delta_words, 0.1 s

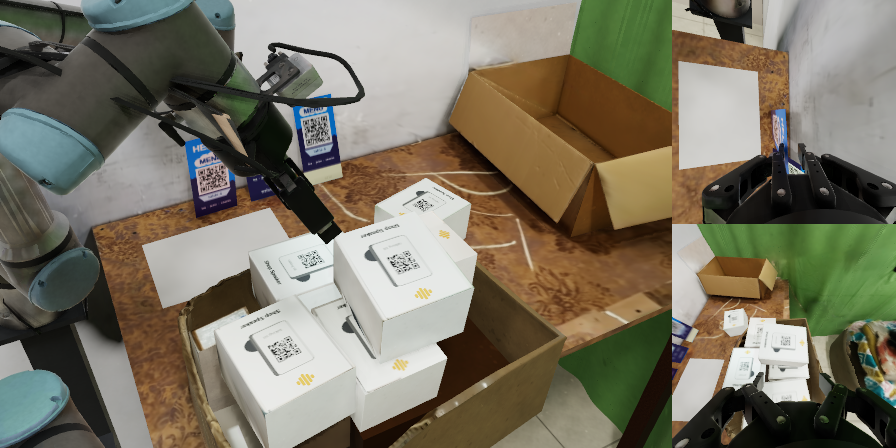R -24 418 558, 45 87 21, 44 -1 -90, 87. L -260 651 1154, -15 95 28, -42 -31 85, 26. Camera 854, 0 61 79, 100 0 0

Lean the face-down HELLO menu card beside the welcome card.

R open 1 L left 10 up 1 away 20 tipaway 8 tipleft 4 open 1
